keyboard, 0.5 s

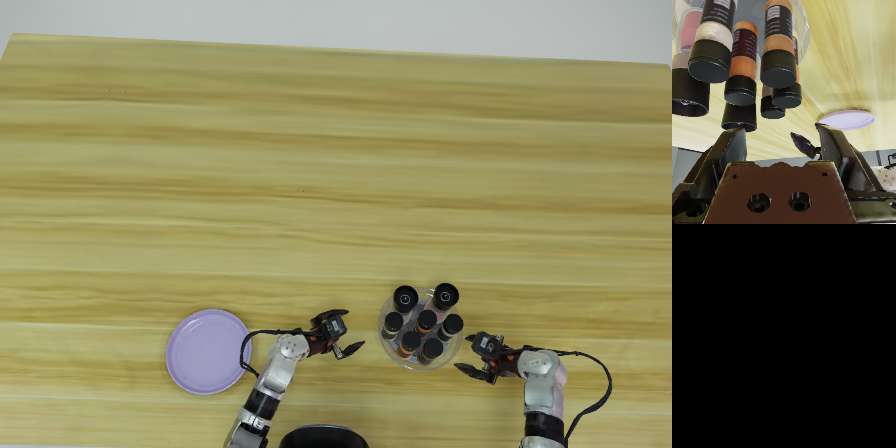R 272 1016 219, -62 71 33, -47 -1 -88, 51. L 56 1084 285, 79 46 40, -45 0 89, 65. Camera 1218, 2 90 44, 100 -2 0

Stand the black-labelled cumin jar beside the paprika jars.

esc
